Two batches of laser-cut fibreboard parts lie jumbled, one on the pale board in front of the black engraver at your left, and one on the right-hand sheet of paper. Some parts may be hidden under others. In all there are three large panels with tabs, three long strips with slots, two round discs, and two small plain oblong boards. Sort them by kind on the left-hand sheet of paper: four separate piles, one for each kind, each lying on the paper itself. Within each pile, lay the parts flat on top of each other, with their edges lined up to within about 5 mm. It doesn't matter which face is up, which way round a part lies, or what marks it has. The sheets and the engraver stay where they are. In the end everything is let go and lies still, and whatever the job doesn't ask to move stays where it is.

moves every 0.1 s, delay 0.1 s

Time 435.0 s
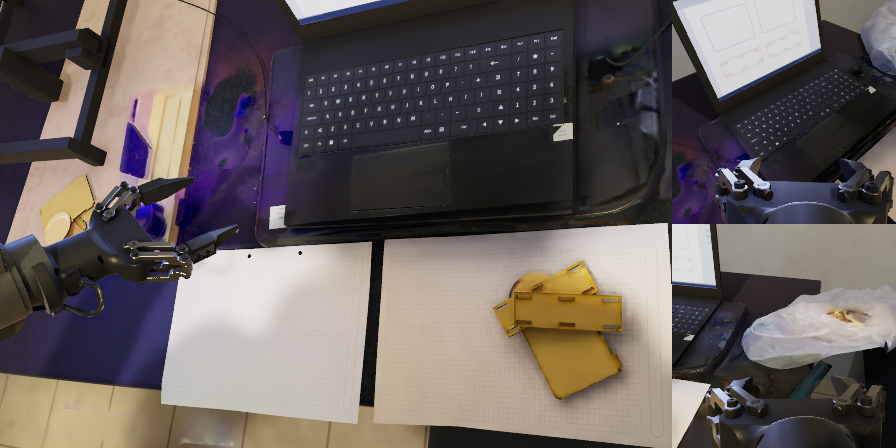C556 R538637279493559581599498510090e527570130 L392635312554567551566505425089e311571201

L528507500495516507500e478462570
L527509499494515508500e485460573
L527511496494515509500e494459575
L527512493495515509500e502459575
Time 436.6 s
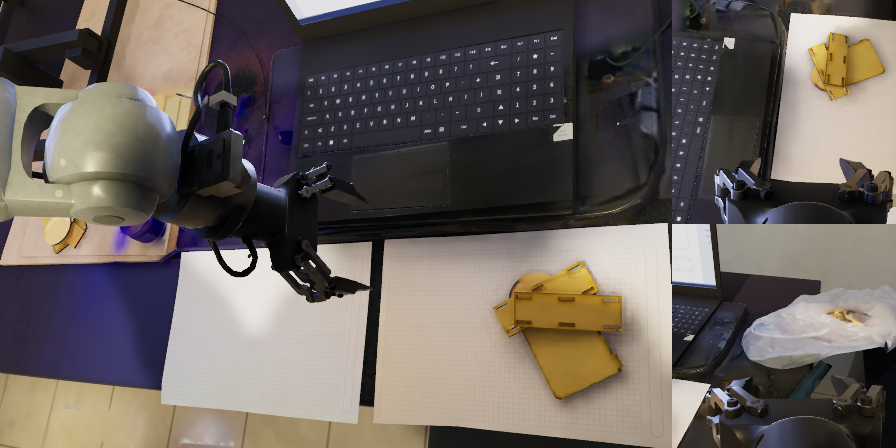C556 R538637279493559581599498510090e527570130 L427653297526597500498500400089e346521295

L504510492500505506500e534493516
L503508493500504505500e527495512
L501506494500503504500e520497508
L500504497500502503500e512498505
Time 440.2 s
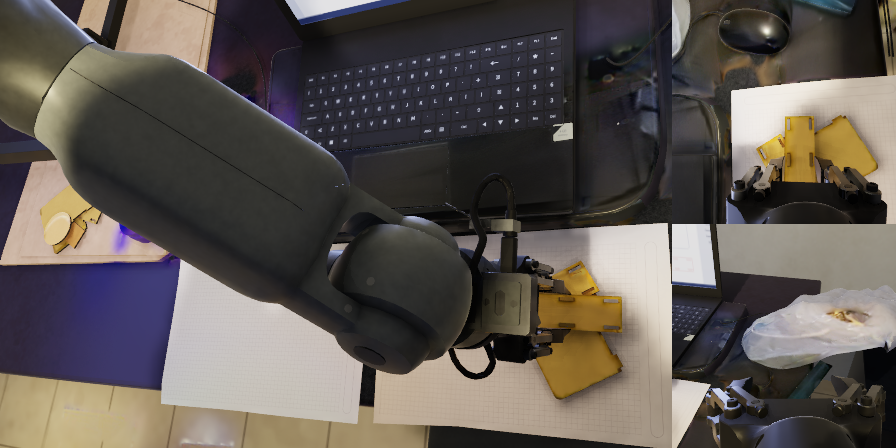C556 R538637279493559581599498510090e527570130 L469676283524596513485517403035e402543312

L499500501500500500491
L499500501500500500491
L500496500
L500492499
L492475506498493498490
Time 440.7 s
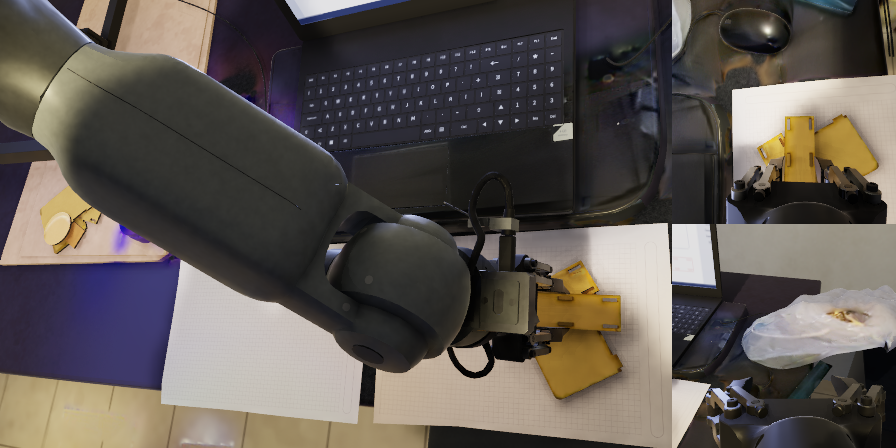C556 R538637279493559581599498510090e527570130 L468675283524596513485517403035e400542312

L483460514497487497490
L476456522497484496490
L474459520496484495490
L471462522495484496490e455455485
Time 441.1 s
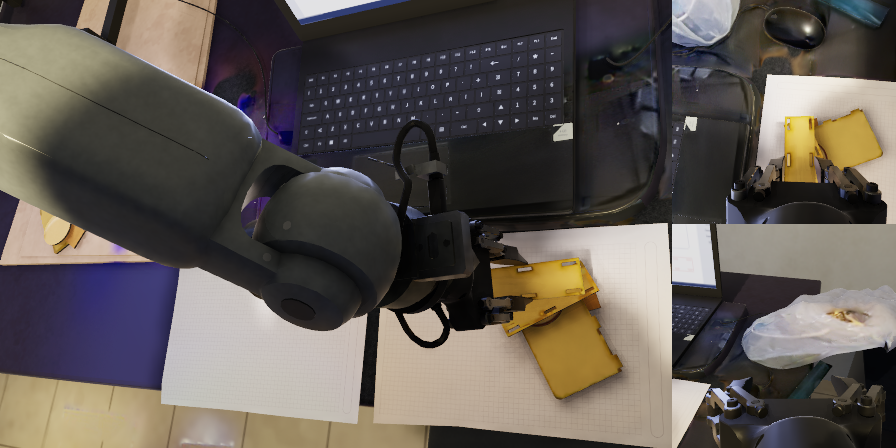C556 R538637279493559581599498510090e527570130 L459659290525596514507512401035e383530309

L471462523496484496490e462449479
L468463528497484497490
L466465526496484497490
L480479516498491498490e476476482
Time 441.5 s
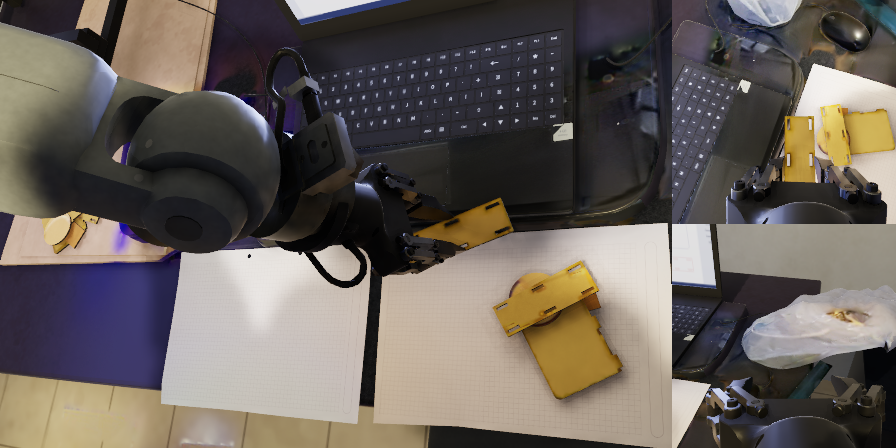C556 R538637279493559581599498510090e527570130 L448647299527595513527506404035e368516303

L494493504e499485493
L499501497
L499501498
hold
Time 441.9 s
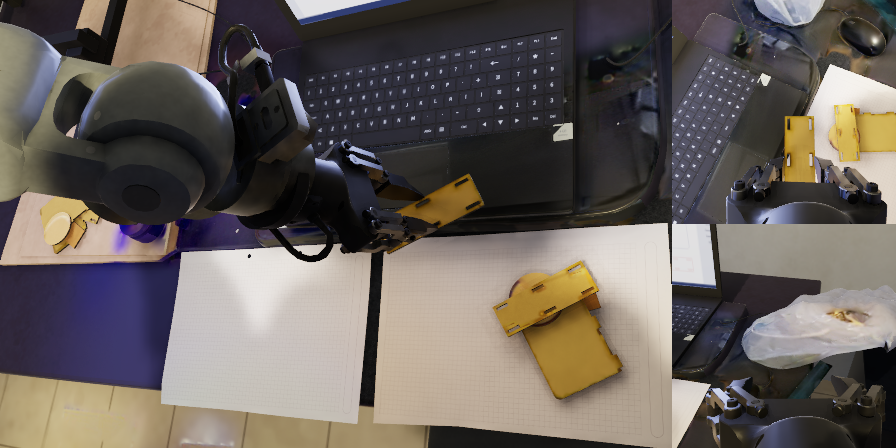C556 R538637279493559581599498510090e527570130 L445643301527595514532504405035e363511299

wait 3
L499502502e499500500
L494507509502500499490e499500500
L487514518503500498490e498500499
L477521523504501498490e497499498
L468525528505503498490e496499498
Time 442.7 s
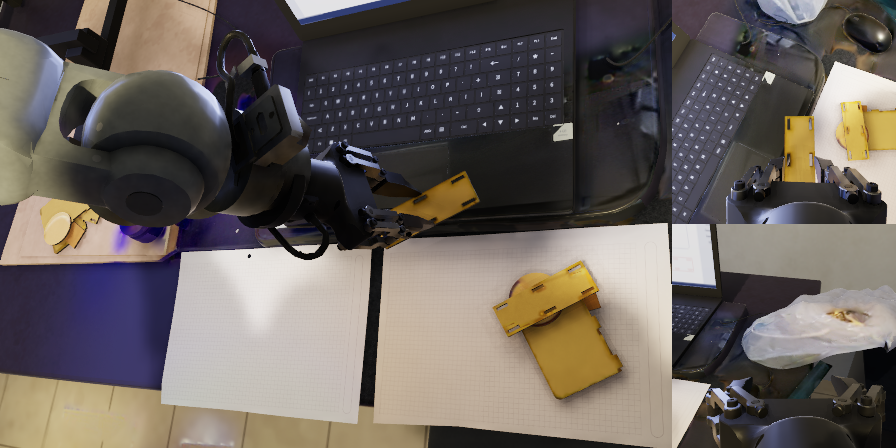C556 R538637279493559581599498510090e527570130 L441648306531594517530507405035e363511299

L458529525504505499490e495499498
L450530520504507500490e495499498
L443530511502510501490e495499498
L437528500499512502490e495499497
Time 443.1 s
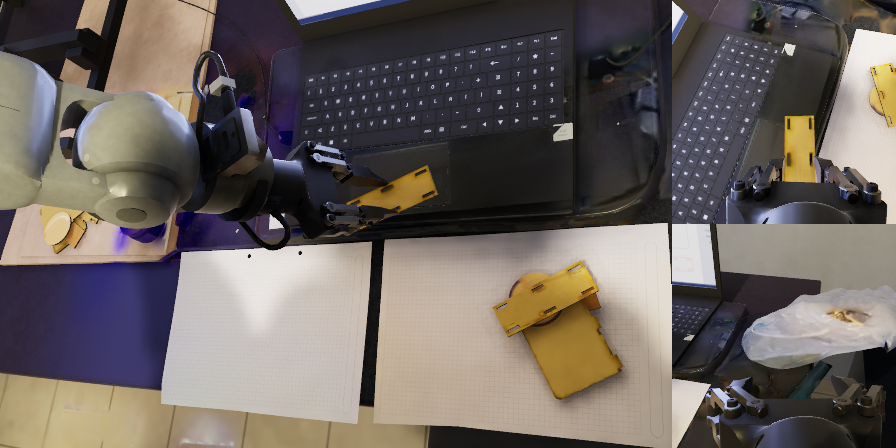C556 R538637279493559581599498510090e527570130 L427658313535592518520511403035e361511299

L433526492498512503490e495499497
L432522483496513504490e495499498
L436517476494512504490e496499498
L443511477494510503490e496499498
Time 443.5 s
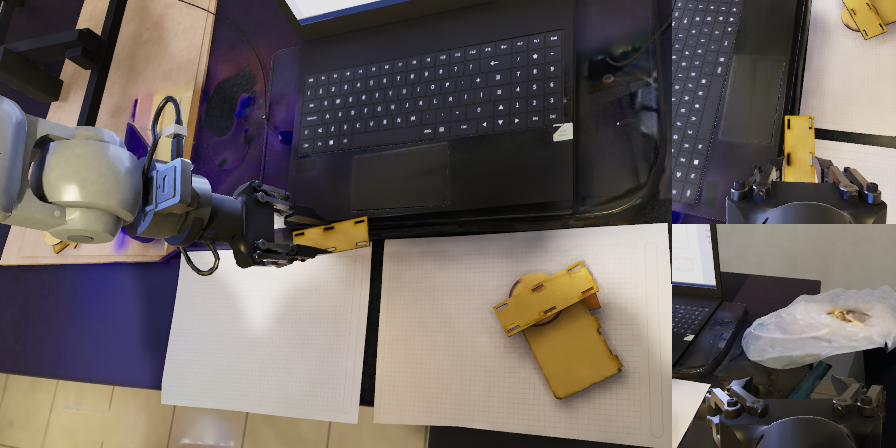C556 R538637279493559581599498510090e527570130 L399668306534594504497506400035e360510298

L455507480494508503490e497499498
L471504488496505502490e498500499
L489501498e499500499
L497500501
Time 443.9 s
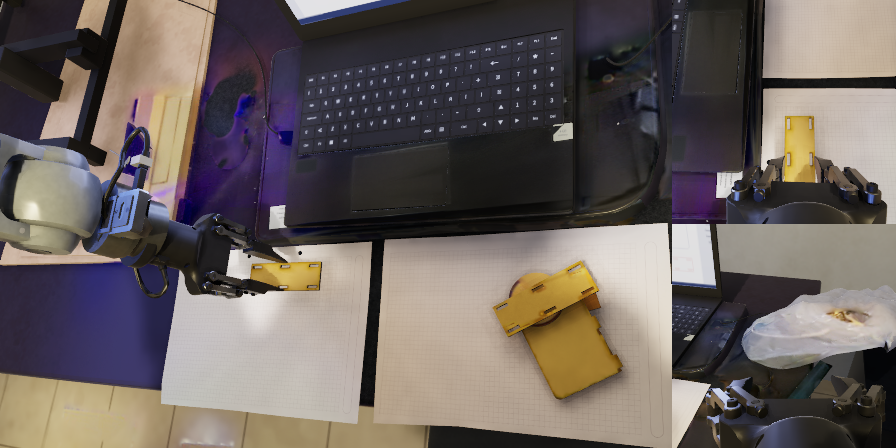C556 R538637279493559581599498510090e527570130 L387670300532595496489499401035e359510298

hold
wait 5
L503506498
L506512494
L508516491
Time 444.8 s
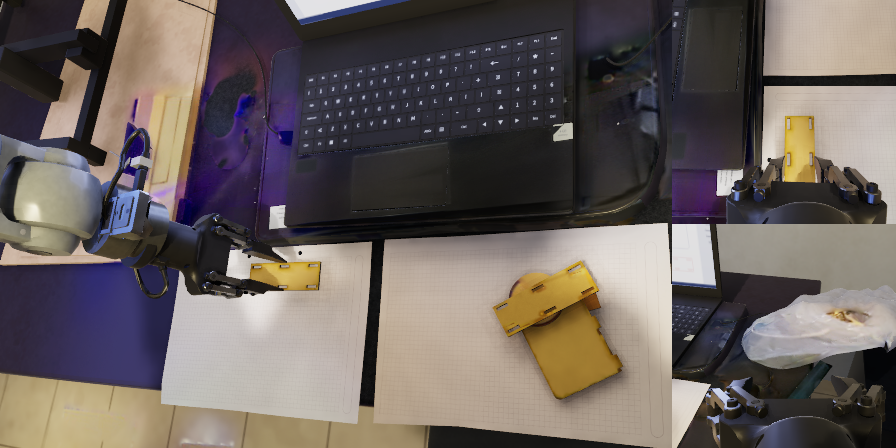C556 R538637279493559581599498510090e527570130 L388672300531595497489500401035e359512298

L508516492
L506513496
L505510498
L503506500
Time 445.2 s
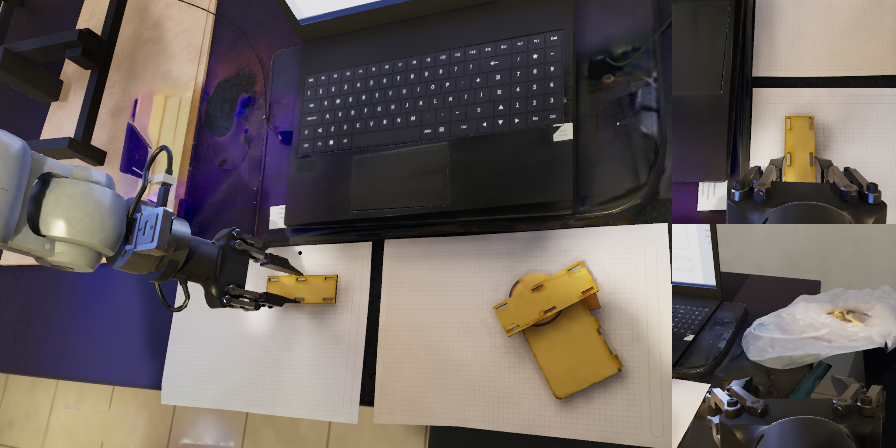C556 R538637279493559581599498510090e527570130 L390677298532595496489500401035e360517301

L502504500
L501502501501500500514
L502501500501500500511
L502500499500500500509
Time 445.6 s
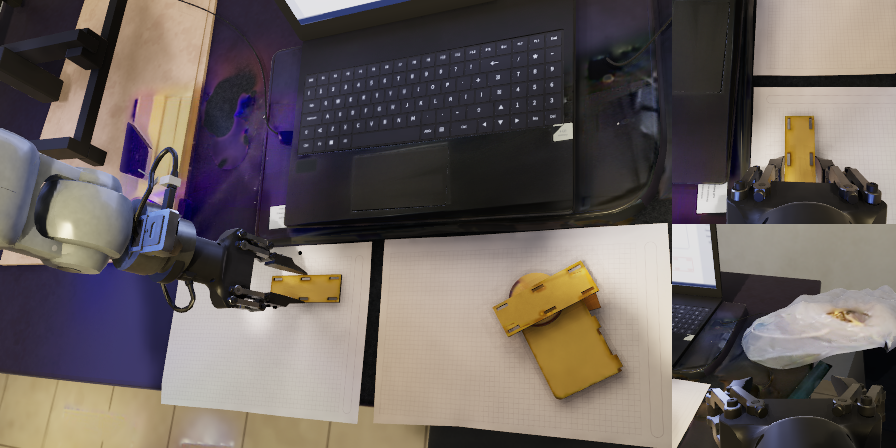C556 R538637279493559581599498510090e527570130 L390678298532595497489501401044e360518301

L502500498
L501500498
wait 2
L499496500
L497491500
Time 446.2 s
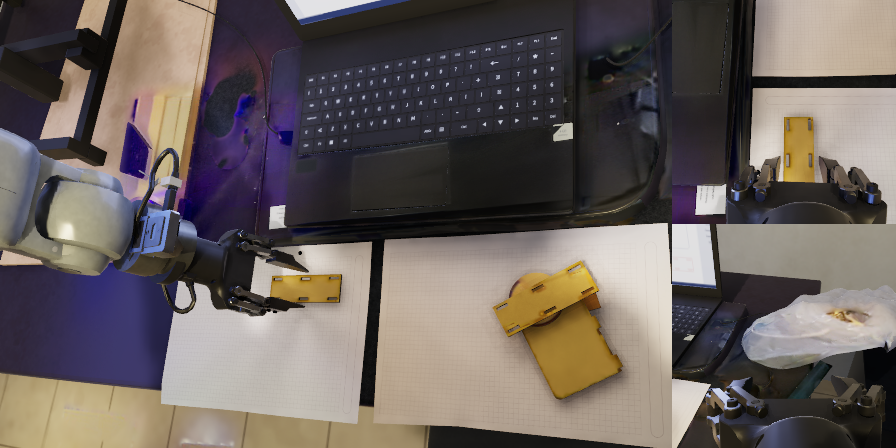C556 R538637279493559581599498510090e527570130 L390678298532595497489500401045e360517301

L508476499499494504500
L521464496498488508500
L537460493499487507500
L539463491499487507500
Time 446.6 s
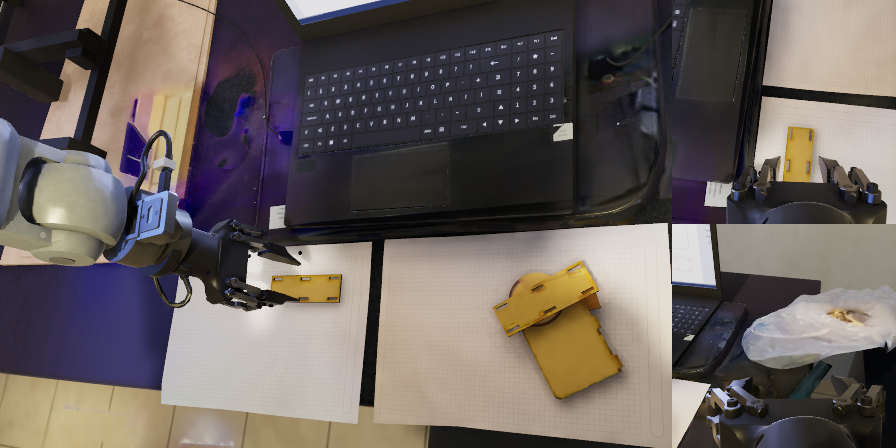C556 R538637279493559581599498510090e527570130 L396666297523597499505498400045e364508298

L525478493499493504500
L511492498
hold
hold
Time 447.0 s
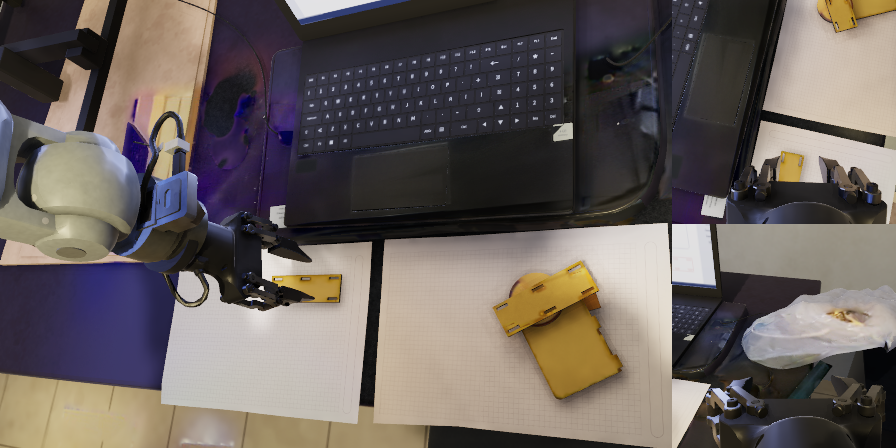C556 R538637279493559581599498510090e527570130 L403661295520598500511498401045e368502296

hold
L502501503501499500500e501501501
L509504510503497501500e505505505
L520507518504495502500e511511510
L532510524506494502500e517517514
L542512525506493502500e521523518
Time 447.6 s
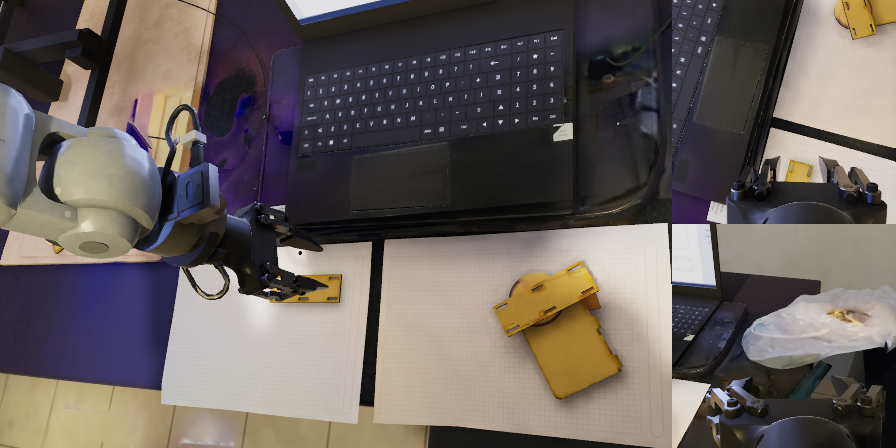C556 R538637279493559581599498510090e527570130 L407663300517598505517502401045e371505299

L550513518505492503500e524528519
L556512510504491503500e527532519
L561511498501491503500e528536518
L561509486498491503500e528538516
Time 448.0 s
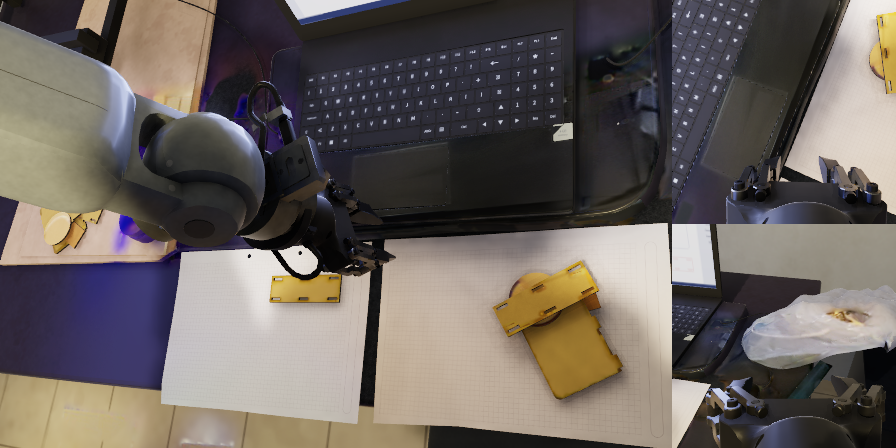C556 R538637279493559581599498510090e527570130 L429669304509599513531510406045e382518306

L561505476496492503500e527538513
L556501467494494503500e525536510
L551498464493496502500e522533507
L542496466493497501500e518528505
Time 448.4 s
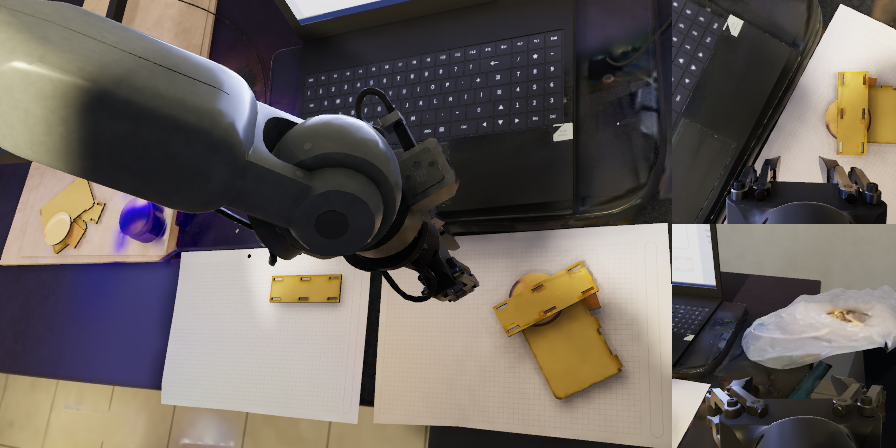C556 R538637279493559581599498510090e527570130 L449669292502600506540505408045e392531311

L532495473494498501500e513521503
L520496484496499500500e508513501
L510498494e503505500
L502500500
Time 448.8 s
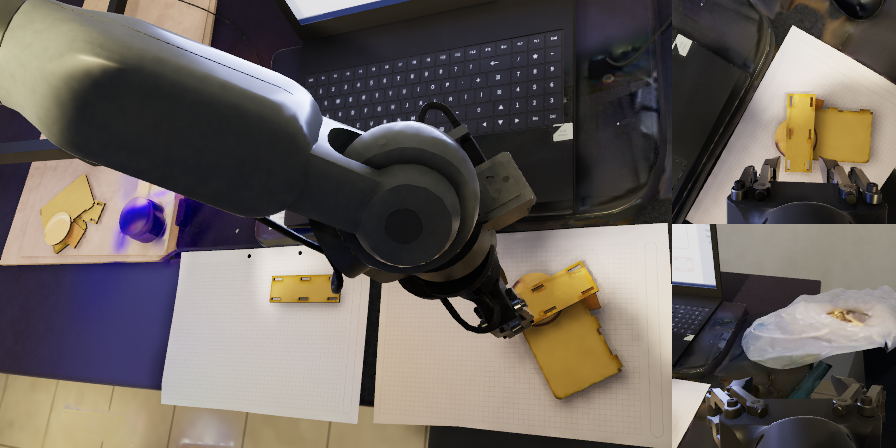C556 R538637279493559581599498510090e527570130 L458668284501600500542499409045e396538312

hold
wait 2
L507506504501501498500
L513512507502502496500
L512516505502503496500
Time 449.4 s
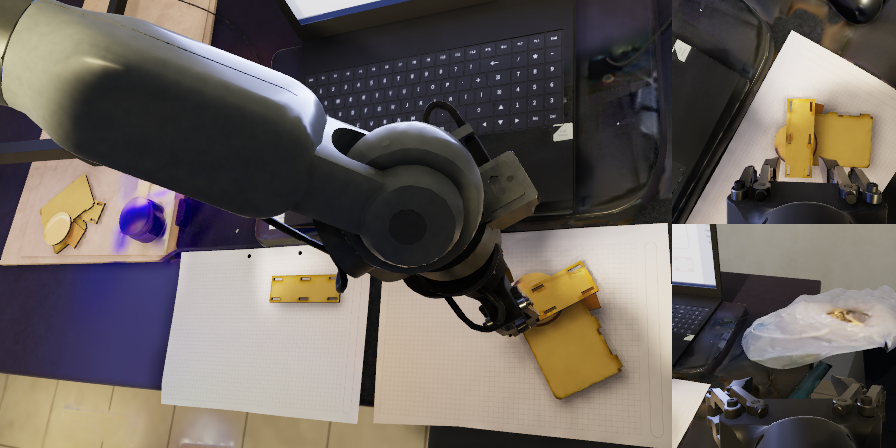C556 R538637279493559581599498510090e527570130 L461670285504600501540500408045e396540312

L509517504502503496500
L504514501501501498500
L501510500
L500506501e497510500
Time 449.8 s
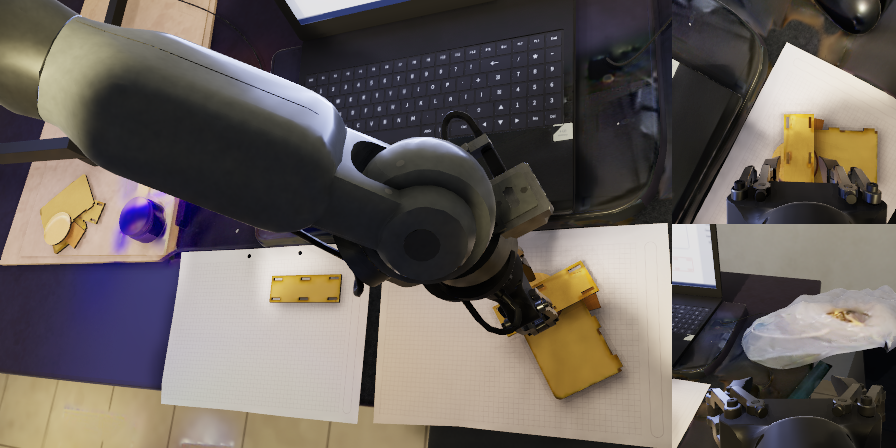C556 R538637279493559581599498510090e527570130 L463675286508600503538500407045e397545312

L500504501e495508500
L500502501500500499480
L500500501500500499480
L499500501500500500486
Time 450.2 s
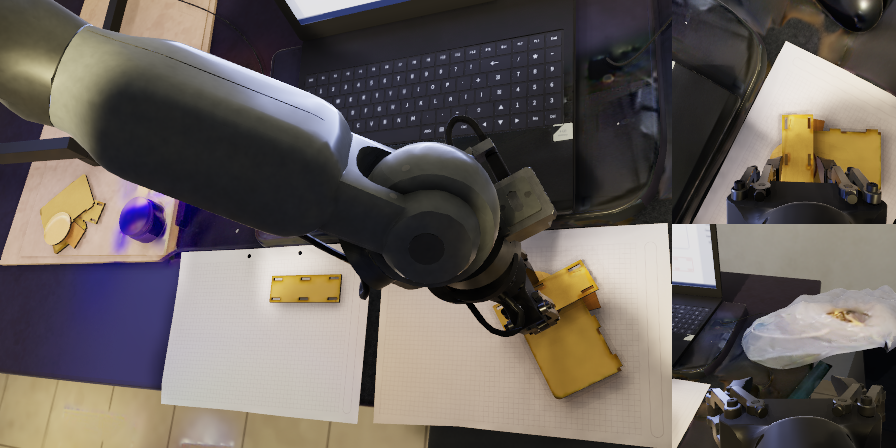C556 R538637279493559581599498510090e527570130 L463677286508600503538500407038e396547312

L500500499500500500491
L500500499500500500491
L500500499500500500491
L500496500
L500492500
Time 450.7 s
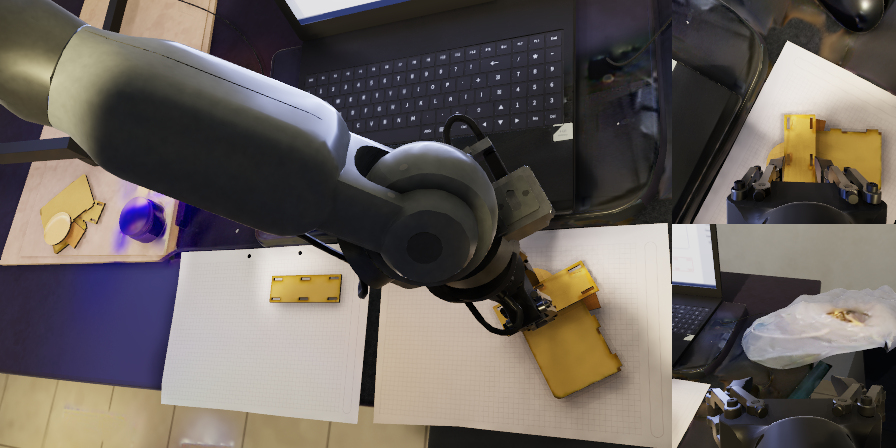C556 R538637279493559581599498510090e527570130 L463676286508600503538500407035e394545312

L490475505500507500490
L479460508500514500490
L470456513501517500490
L466459512500517500490e476439488
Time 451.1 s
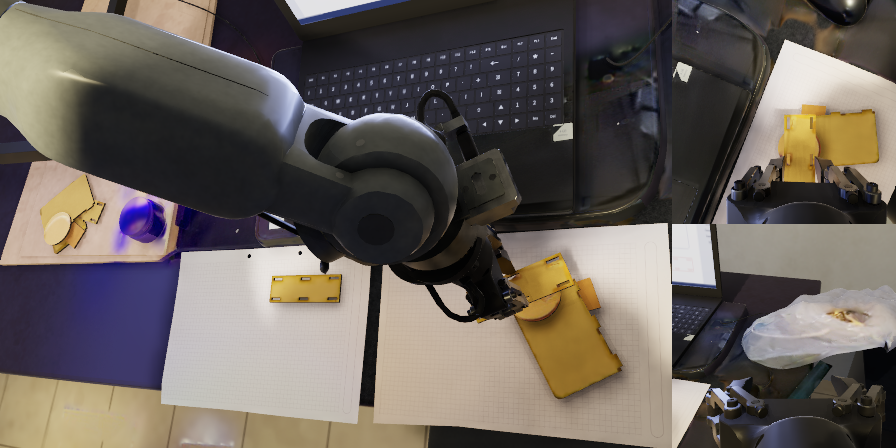C556 R538637279493559581599498510090e527570130 L457666288508600502525500403035e389536311

L462462513500516500490e482431481
L459463517502517501490
L457465515501517501490
L458466513500516501490e474448469
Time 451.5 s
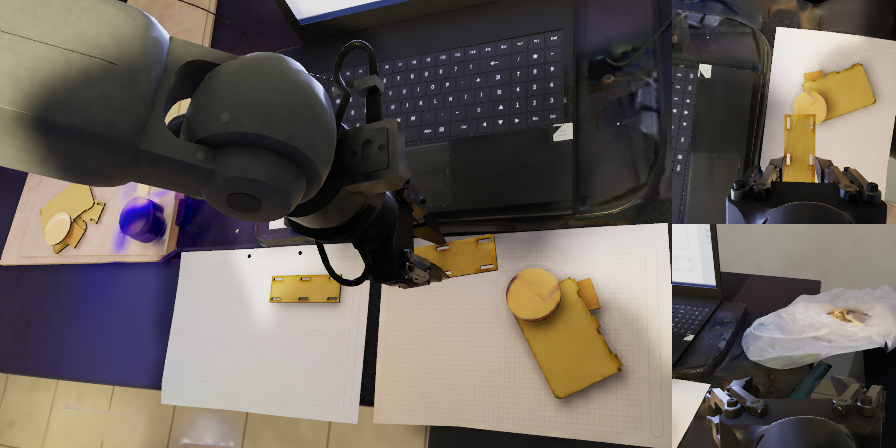C556 R538637279493559581599498510090e527570130 L443651293508600499499499400035e380514305

L474479509500508500490e489465479
L489492505
L497500500
hold
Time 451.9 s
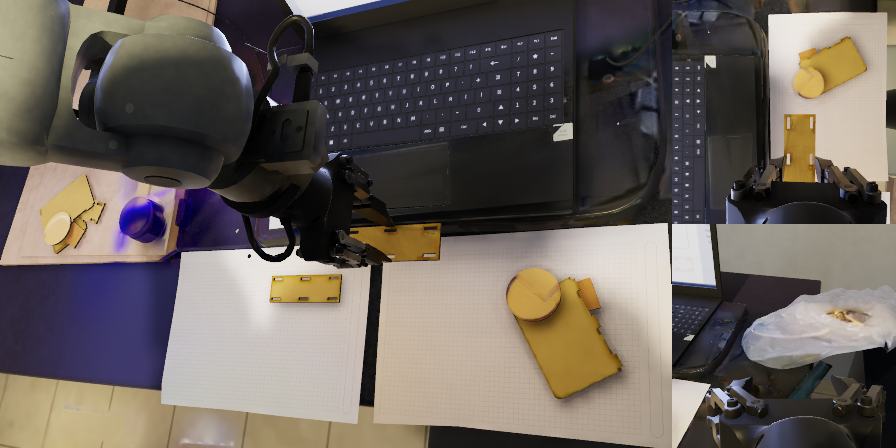C556 R538637279493559581599498510090e527570130 L435644296508600498489499401035e374503298

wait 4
L494504504501500500490e498501500
L478514514502499500490e490504500
L454527523503498500490e479508499
L433537523503497501490e470512498
